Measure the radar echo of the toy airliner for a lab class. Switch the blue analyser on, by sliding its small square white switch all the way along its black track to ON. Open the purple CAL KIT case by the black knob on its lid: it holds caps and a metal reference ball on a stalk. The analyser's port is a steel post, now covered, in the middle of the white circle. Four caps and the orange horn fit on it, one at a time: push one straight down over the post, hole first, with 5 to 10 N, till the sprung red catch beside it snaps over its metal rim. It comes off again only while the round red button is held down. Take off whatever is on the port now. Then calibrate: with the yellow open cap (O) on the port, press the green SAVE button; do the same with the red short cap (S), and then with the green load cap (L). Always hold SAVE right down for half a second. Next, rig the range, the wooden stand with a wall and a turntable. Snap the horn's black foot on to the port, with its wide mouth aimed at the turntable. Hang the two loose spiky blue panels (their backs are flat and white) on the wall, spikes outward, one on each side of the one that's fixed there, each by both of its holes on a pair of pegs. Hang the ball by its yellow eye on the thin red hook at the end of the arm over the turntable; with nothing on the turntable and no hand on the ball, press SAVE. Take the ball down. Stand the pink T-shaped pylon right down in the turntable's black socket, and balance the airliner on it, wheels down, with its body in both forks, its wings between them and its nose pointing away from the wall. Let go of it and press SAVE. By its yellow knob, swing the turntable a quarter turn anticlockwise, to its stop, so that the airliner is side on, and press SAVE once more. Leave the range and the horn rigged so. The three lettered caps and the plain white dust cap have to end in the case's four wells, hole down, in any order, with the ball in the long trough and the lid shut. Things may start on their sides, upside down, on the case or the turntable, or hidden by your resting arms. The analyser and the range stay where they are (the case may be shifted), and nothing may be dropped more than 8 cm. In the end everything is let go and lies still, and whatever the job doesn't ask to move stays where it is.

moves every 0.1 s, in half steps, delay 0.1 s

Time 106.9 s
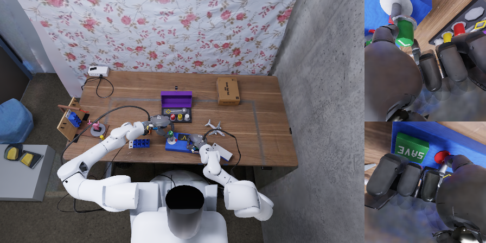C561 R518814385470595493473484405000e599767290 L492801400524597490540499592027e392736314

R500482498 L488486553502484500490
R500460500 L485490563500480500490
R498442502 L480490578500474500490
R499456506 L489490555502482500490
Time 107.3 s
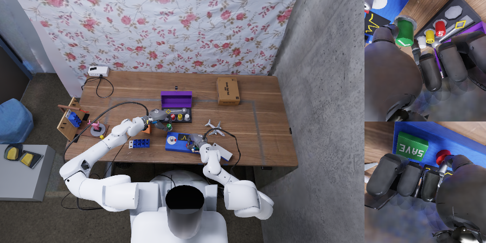C561 R518811384470595491473483405000e600767291 L489799411524597494528499596027e393737317

R496478504 L490500551502484498490
R498492502 L485508563500480498490
R500494502 L480514576500476500490
R500494504 L490508551502484500490
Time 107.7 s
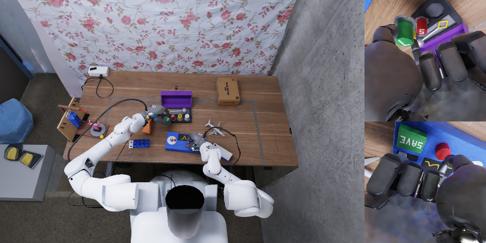C561 R518807384470595491473483405000e600767293 L485801423525597497514499599027e397740320

R500494504 L492514547500486500490
R500494504 L488524551500484500490
R500496504 L486526553500482500490
L492520543500486500490
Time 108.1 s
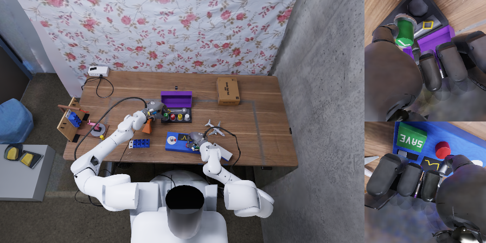C561 R518807384470595492473483405000e600767293 L483805432525597500503499600027e401744323

L496510526500492500490
L497512514
L499518508
L500522506
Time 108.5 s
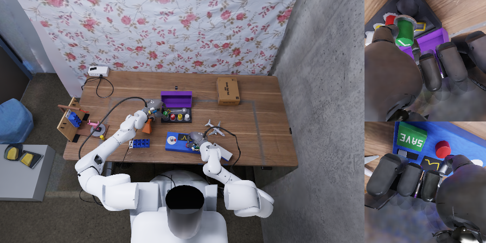C561 R518807385470595492473484405000e600767293 L482808437525597501498499600027e404746325

L500516504
L500514504
L500512506502498500490e510512497
L500512504
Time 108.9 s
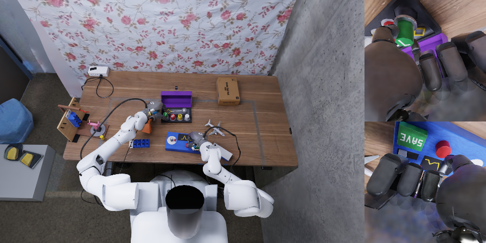C561 R518806385470595492473484405000e600767293 L482812437525597502498499600027e405747325

L500512504
L498508504
hold
hold
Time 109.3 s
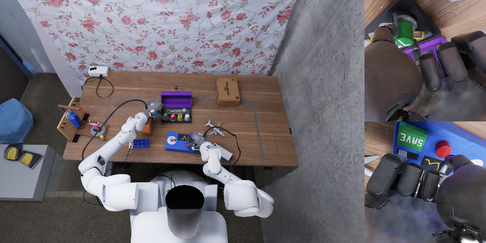C561 R518806385470595492473484405000e600767293 L482815437525597502497499600027e407748325

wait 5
L500504498
L500510496500500498490
L500512496
L500508496
